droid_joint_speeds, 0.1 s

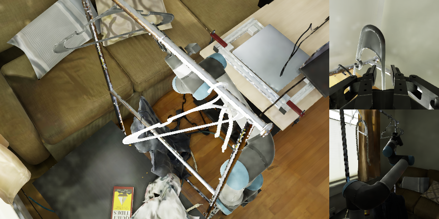R joints -182 -87 64 -192 -81 80, 536 152 970, 82 13 56, 57 -19 -80, 27. Camera -101 641 1963, 34 -29 -90, -65 -76 0

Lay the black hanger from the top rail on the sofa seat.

[-0.01, -0.01, 0.01, 0.00, 0.01, 0.01, 1.00]
